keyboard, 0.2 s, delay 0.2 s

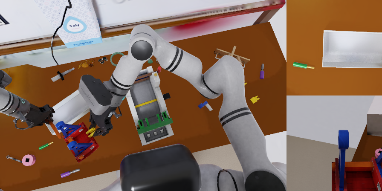R -147 686 72, -45 72 -52, -60 19 78, 20. L -324 760 111, 19 98 -10, 76 -8 65, 8. Camera 975, 0 97 25, 100 0 0

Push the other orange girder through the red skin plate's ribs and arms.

R> x20 L> d18 r15 w14 k1 e1 j1 x8
